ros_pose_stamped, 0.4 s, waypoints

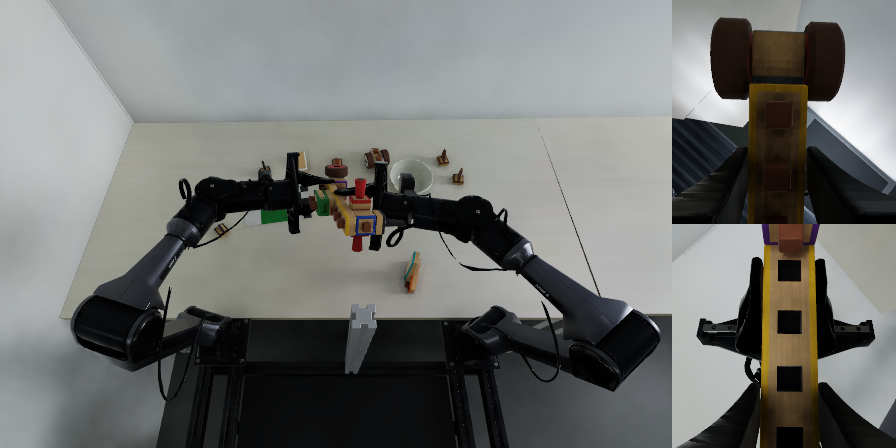R 188 13 367, 27 94 -21, -66 3 -75, 31. L 246 47 319, 33 -90 -30, 65 -2 76, 34. Camera -170 16 934, 48 1 -88, 2 -100 0
right_pose: {position: {x: 0.1882, y: 0.0130, z: 0.3674}, orientation: {x: -0.687, y: 0.364, z: 0.127, w: 0.617}}
right_gripper: {position: 0.0312}
left_pose: {position: {x: 0.2463, y: 0.0472, z: 0.3193}, orientation: {x: 0.709, y: 0.386, z: -0.088, w: 0.583}}
left_gripper: {position: 0.0340}

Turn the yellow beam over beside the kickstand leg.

right_pose: {position: {x: 0.1895, y: 0.0123, z: 0.3666}, orientation: {x: -0.685, y: 0.364, z: 0.126, w: 0.618}}
right_gripper: {position: 0.0000}
left_pose: {position: {x: 0.2461, y: 0.0470, z: 0.3191}, orientation: {x: 0.708, y: 0.385, z: -0.089, w: 0.585}}
left_gripper: {position: 0.0506}
